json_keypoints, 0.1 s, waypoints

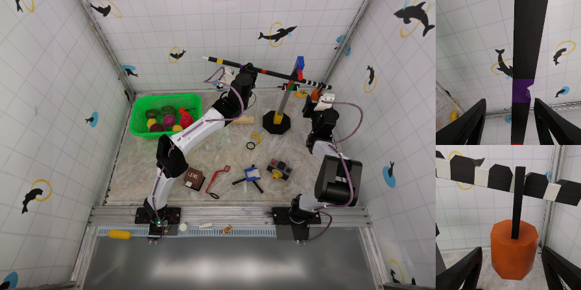R 448 -395 260, 99 -11 0, -11 -99 0, 56. L 490 -94 382, 97 -22 -4, -1 -22 98, 45. Camera -177 1 945, 50 4 -87, 1 -100 -4
{"right": {"points": [329.2, -381.5, 259.9, 452.7, -357.2, 259.9, 444.2, -432.8, 259.7]}, "left": {"points": [373.4, -67.7, 386.8, 490.0, -101.2, 413.7, 490.6, -87.2, 350.3]}}

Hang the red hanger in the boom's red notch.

{"right": {"points": [287.1, -369.1, 259.0, 410.4, -344.2, 260.1, 402.3, -419.7, 259.9]}, "left": {"points": [345.4, -57.6, 388.4, 461.7, -91.2, 417.0, 462.7, -78.5, 352.9]}}
